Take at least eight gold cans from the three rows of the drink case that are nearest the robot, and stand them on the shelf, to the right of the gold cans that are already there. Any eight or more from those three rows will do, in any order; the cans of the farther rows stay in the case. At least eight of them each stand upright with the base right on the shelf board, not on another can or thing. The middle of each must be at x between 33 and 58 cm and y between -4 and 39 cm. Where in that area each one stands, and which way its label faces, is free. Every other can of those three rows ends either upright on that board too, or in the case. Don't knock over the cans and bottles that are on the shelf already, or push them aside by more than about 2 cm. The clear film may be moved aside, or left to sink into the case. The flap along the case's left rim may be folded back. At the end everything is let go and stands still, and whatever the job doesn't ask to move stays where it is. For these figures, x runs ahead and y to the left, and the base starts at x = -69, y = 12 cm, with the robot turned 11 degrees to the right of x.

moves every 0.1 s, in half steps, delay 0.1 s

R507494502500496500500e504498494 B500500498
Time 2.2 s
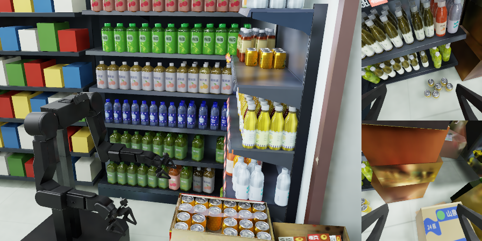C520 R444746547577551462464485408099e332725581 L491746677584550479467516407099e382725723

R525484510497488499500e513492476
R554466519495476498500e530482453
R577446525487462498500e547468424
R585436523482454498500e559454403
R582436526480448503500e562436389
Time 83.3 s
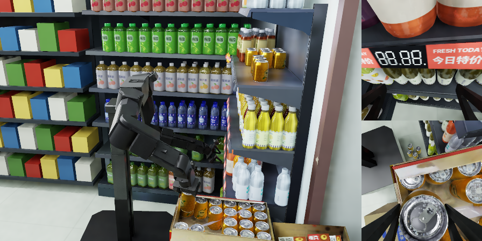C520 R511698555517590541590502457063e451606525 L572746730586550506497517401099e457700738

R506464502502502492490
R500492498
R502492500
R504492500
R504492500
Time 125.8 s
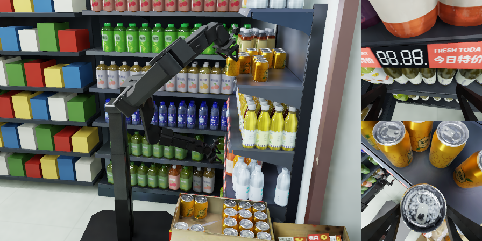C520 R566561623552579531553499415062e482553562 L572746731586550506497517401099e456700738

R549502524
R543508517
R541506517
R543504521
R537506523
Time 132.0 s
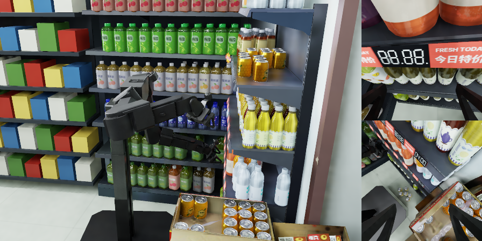C520 R533634585550575542567497426077e441598526 L572746731586550506497517401099e456700738

R491572464504502504500
R491570464504494504500
R491572462502490504500
R495570458500492506500
R493570456500492506500
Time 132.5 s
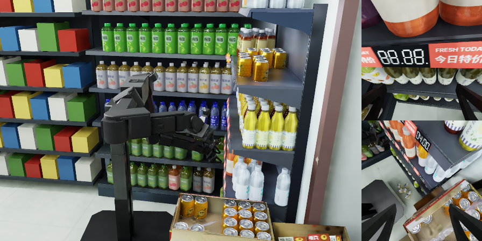C520 R531651580545576547574498433077e441600525 L572746731586550506497517401099e456700738

R495572454500490504500
R495570458500488506500
R497570458500488506500
R501568460498484504500
R497566458496486504500e536508501
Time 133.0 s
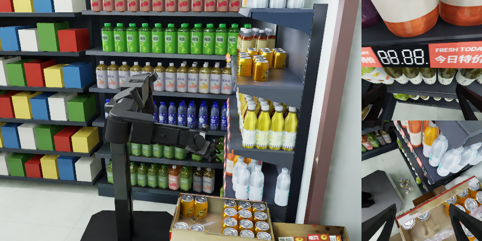C520 R529667572537576554584498445077e446601526 L572746731586550506497517401099e456700738

R499566456496486504500e536514501
R501562460500484502500
R509554460498486502500
R507556462498484502500
R501562460498482502500
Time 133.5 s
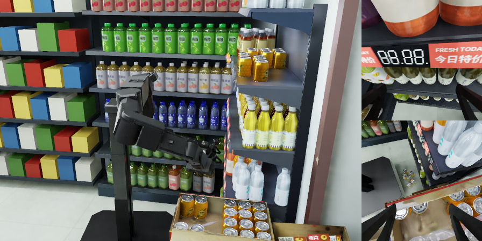C520 R528684564525578557592498462077e457603527 L572746731586550506497517401099e456700738

R501562460498486504500
R501562464498484502500
R499562470498482502500
R499548480498488502500e534526509
R500540486498492502500e524524507
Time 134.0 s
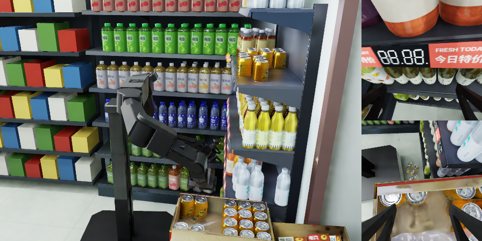C520 R527700557514579559598499478077e469607530 L572746731586550506497517401099e456700738

R502530490500496500500
R504528492498496500500
R504522498500494500500
R500522494
R500518494500498500500
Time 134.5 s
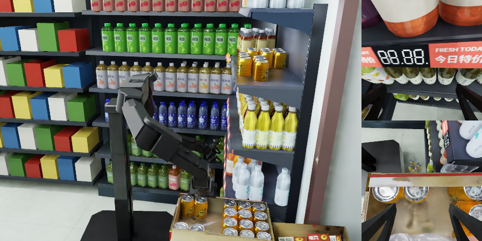C520 R528706557511579560599499483077e474611531 L572746731586550506497517401099e456700738

R496516494
R494516494498498502500
R496516494
R498514496500498502500
R498508496
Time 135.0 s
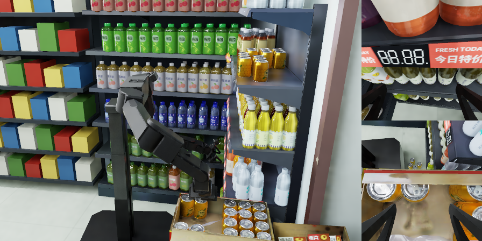C520 R528709556510579561599499486077e476613532 L572746731586550506497517401099e456700738

R498504494
R498500496
R496500496
R496500496
R496500496
R498500496
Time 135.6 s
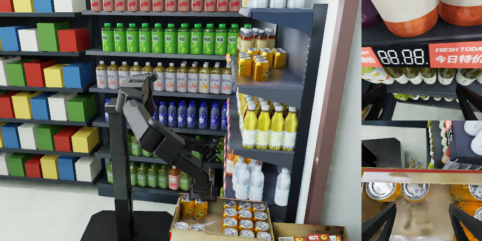C520 R528710556509579561599499486077e477613533 L572746731586550506497517401099e456700738

hold
hold
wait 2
R494512500
R490526500
R488536506
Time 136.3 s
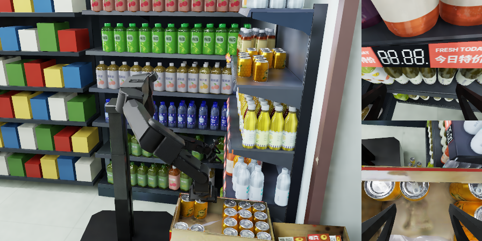C520 R527712555510579560599498485077e478614533 L572746731586550506497517401099e456700738

R496536512
R504526516
R504520516
R505510522
R505504530
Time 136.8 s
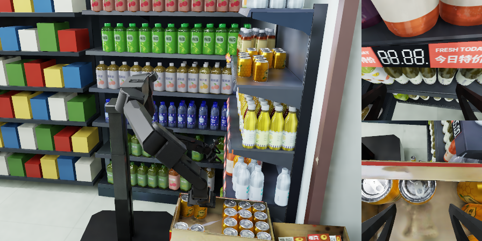C520 R526719557510580560599499485077e480618534 L572746731586550506497517401099e456700738

R507498548
R508494564
R508498560506494500500
R509502546506496498500
R509508532e506514504
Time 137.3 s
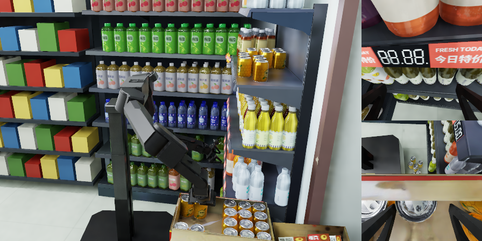C520 R528721563510580559599500485077e481619535 L572746731586550506497517401099e456700738

R509508530
R509502526
R509496518
R506494514502498500460
R506494514502498500460
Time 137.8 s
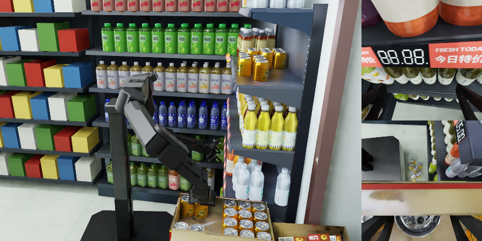C520 R527723566509580560599501485063e482621536 L572746731586550506497517401099e456700738

R510494512502498498460
R510494512502498498460
R508494512502498498460
R508494510502498498460
R503492484
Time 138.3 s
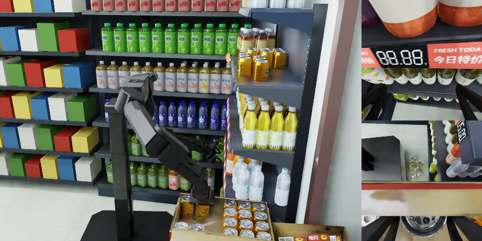C520 R528723566509580559599500485063e482621536 L572746730586550506497517401099e456700738

R499490458
R494492436
R487494418496506500490
R492470436496512500490
R493448460496518502490
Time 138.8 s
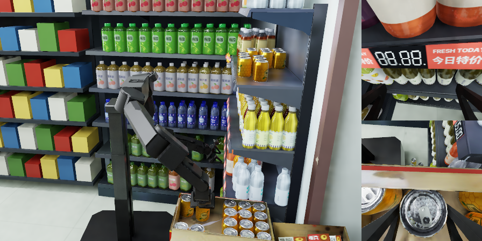C520 R527722558508579561599500487063e479619534 L572746730586550506497517401099e457700738

R497404476498530498490
R500378488500534496490
R498364496504534494490
R496368498504534494490
R492416500504518494490
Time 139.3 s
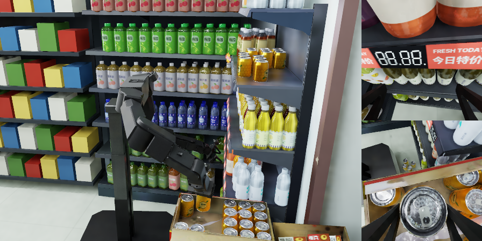C520 R528698555524581554590501457063e466610528 L572746730586550506497517401099e457700738

R490462500504504494490
R488496496
R488496498
R490496498
R490496496
R492496498
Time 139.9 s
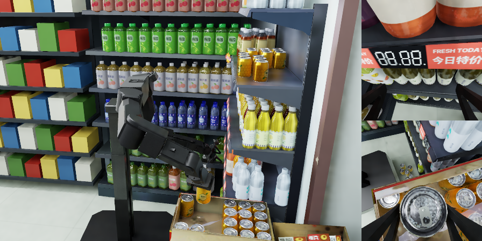C520 R528694555527579555590499456063e459607527 L572746730586550506497517401099e457700738

R494496496
R496496494
R498496494
R500496498
R502494498
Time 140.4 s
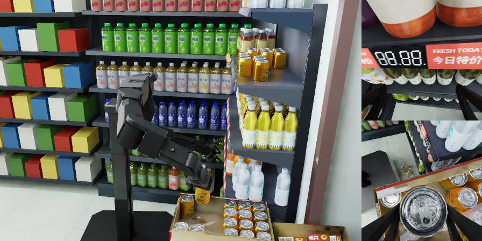C520 R527693555527579554590499456063e455606526 L572746730586550506497517401099e457700738

R500496498
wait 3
R502452514500512500490
R505404528500524500490
R505370542504524494490
R506372548502522494490
R504378552502520496490
R504374554502518494490
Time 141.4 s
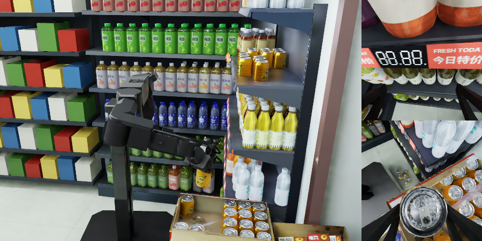C520 R528668560538581545575501434063e442603525 L572746730586550506497517401099e457700738

R504372550502518494490
R504372550502518494490
R506372546500516494490
R503372544500512494490
R507370542500506492490
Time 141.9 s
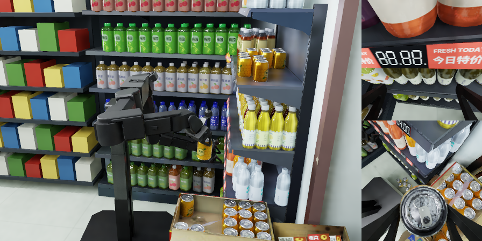C520 R529639568547581536560502420063e434602525 L572746730586550506497517401099e457700738

R509370542500502494490
R515370544
R515370544498496494490
R517372535500500494490
R517370529500502494490
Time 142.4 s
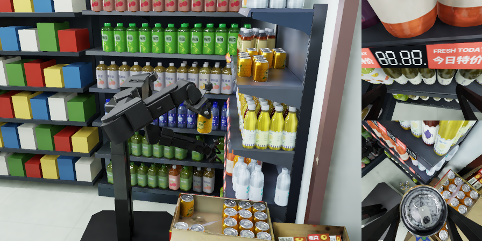C520 R529611576548581534557501418063e440599526 L572746730586550506497517401099e457700738

R521370523500504494490
R521368525502502494490
R519370525504502496490
R519370523504504496490
R525376519500508498490
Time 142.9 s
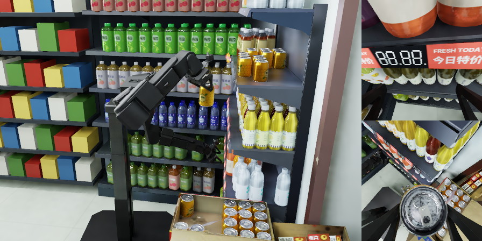C520 R531581582551579534556499417063e450586530 L572746730586550506497517401099e457700738

R531384523500508500490
R553400536500506500490
R572414548
R580452547e552418560
R578482543e548436554
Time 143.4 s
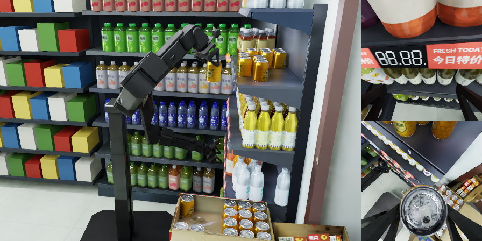C520 R542560593553578534555499416063e457565540 L572746730586550506497517401099e457700738

R573500530498508506490
R571494534
R575500541
R575510541
R577508539
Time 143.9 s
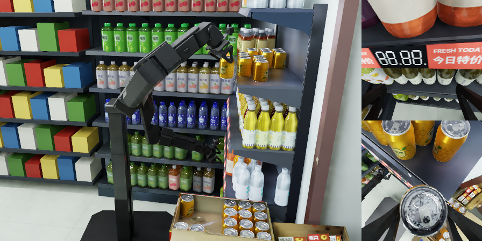C520 R557561601552579532552500415063e468556551 L572746730586550506497517401099e457700738

R575504539
R571504536
R551502522
R543502517
R543500517
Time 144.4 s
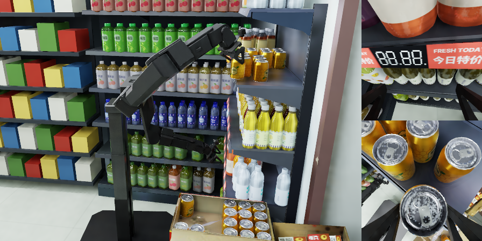C520 R569563608552579532552500415063e478553559 L572746730586550506497517401099e457700738

R543500523
R539504523
R533504517
R524500509
R520504507
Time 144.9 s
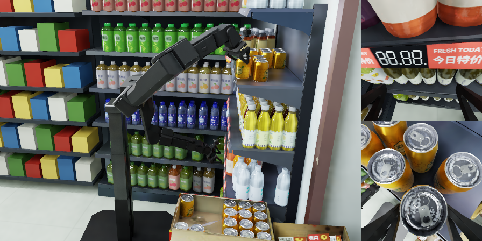C520 R575564612552580532552500415063e483552563 L572746730586550506497517401099e457700738

R518508509
R518512509
R518514511
R518516511
R512512510498500500523
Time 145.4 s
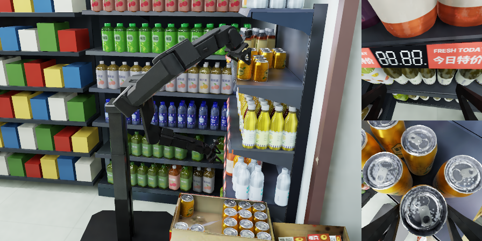C520 R577565612553579532552500414063e484553563 L572746730586550506497517401099e457700738

R510506510498500500523
R506506508498498502521
R506506508498498502505
R508506508
R506506508
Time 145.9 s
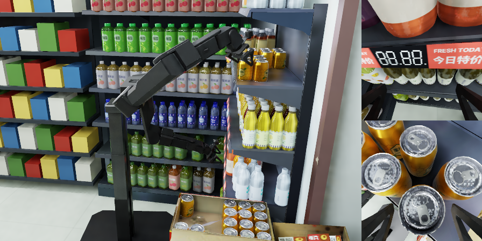C520 R577565612553578532552500415084e484553564 L572746730586550506497517401099e457700738

R506504508
R506504506
R504502500
hold
hold
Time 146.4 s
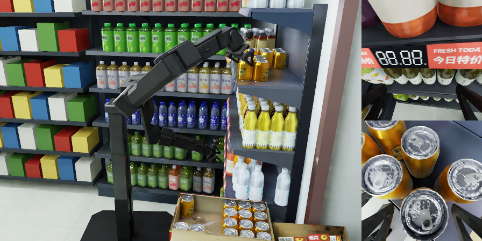C520 R578566613553579532552500415084e484553563 L572746730586550506497517401099e456700738

hold
R475496483
R451494468
R431492458
R422484454
R423492460500498496500
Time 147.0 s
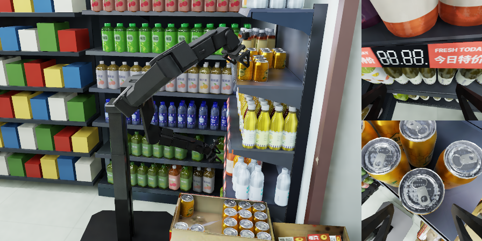C520 R569565607553579532551500414084e478555557 L572746731586550506497517401099e456700738

R425500464
R423502462502498498500
R425498462
R425500462500498496500
R427508464
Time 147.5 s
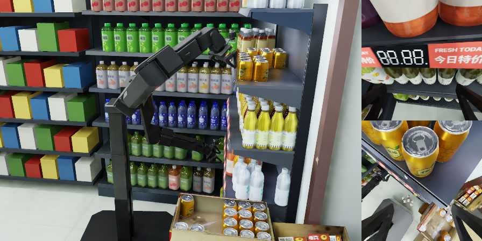C520 R554565597554578532551500414084e464561546 L572746731586550506497517401099e456700738

R427518464502496496500
R431524462
R439538464
R445548470500496496500
R449558474500494498500
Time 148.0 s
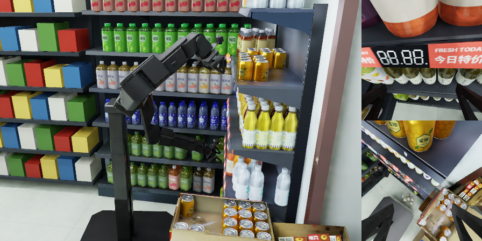C520 R540571588555576534552500415084e452571536 L572746731586550506497517401099e456700738

R461566475500494498460
R471572483498494500460e461542477
R476578487498492502460e467540481
R478578487498492502460
R482578487502494500466
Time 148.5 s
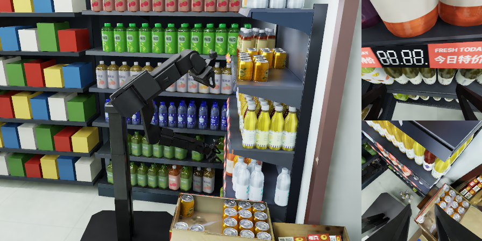C520 R535587583555575536556498417020e445582530 L572746731586550506497517401099e456700738

R486584488500494504481
R486590490500494506500
R486584490500494504500
R482586491500494504500
R484586491502496504500
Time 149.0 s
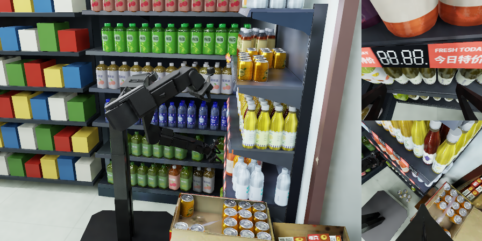C520 R534604579554575537559498419000e440592527 L572746731586550506497517401099e456700738

R484586493502494504500
R482584493502494504500
R482584491502494504500
R480584491502494504500
R480582491502496504500
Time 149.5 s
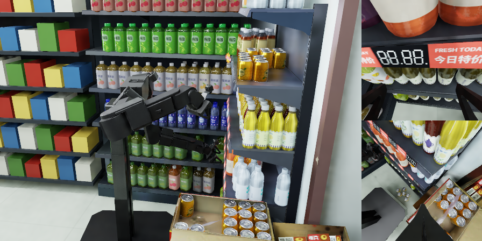C520 R533623575553575540562497422000e436600526 L572746731586550506497517401099e456700738

R478582493502494504500
R476582493502494504500
R476580491502494506500
R474578489504492506500
R474578485502490504500
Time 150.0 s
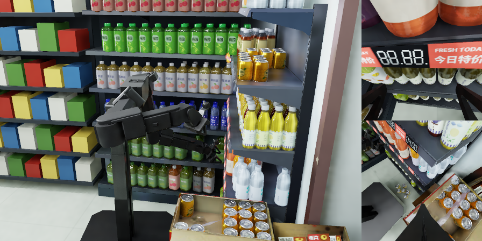C520 R529641573549576543568497427000e433604525 L572746731586550506497517401099e456700738

R475578477502492504500e488498500
R475576477502488506500e494490500
R473576475500484506500
R479564473500486502500
R475566475500486504500
